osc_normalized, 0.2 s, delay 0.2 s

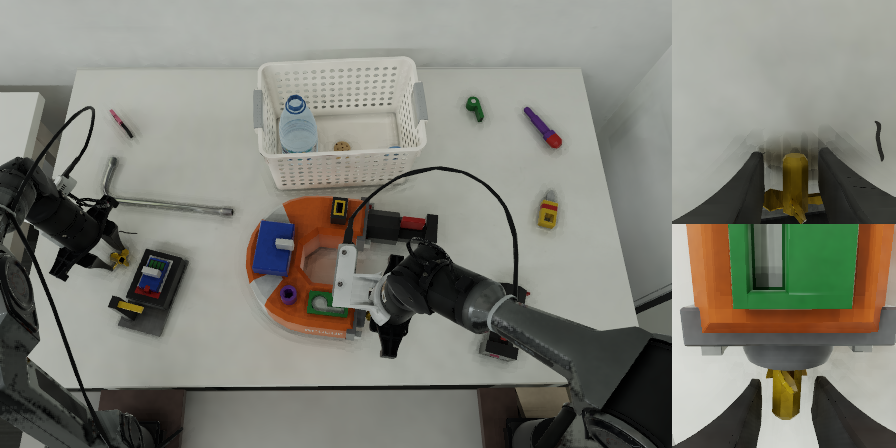R 185 -77 53, 4 11 -99, 99 -15 3, 26. L 297 367 18, -11 -21 -97, 89 -45 0, 29. Camera 2 5 856, 39 -1 -92, -1 -100 1

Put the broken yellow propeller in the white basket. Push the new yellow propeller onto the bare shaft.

[0.002, 0.000, -0.001, 0.000, 0.000, 0.000, 0.40, -0.004, -0.002, -0.004, 0.000, 0.000, 0.000, 0.33]
